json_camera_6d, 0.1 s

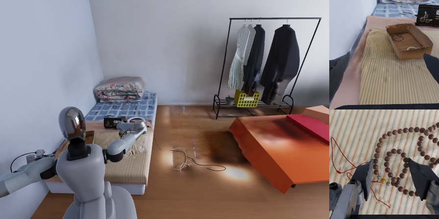R -492 322 1951, -16 49 86, 96 -14 25, 45. L -1009 373 1440, -9 -22 97, 100 -3 9, 92. Camera 1275, 0 -87 -49
{"right": {"position": [-0.492, 0.322, 1.951], "rotation": [-0.243, -0.859, 0.451, 0.958, -0.138, 0.253], "gripper": 0.045}, "left": {"position": [-1.009, 0.373, 1.440], "rotation": [-0.011, -0.974, -0.225, 0.996, -0.031, 0.087], "gripper": 0.092}}

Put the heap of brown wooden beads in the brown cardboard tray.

{"right": {"position": [-0.491, 0.323, 1.951], "rotation": [-0.240, -0.858, 0.453, 0.958, -0.135, 0.252], "gripper": 0.000}, "left": {"position": [-1.009, 0.373, 1.440], "rotation": [-0.011, -0.974, -0.225, 0.996, -0.032, 0.087], "gripper": 0.092}}
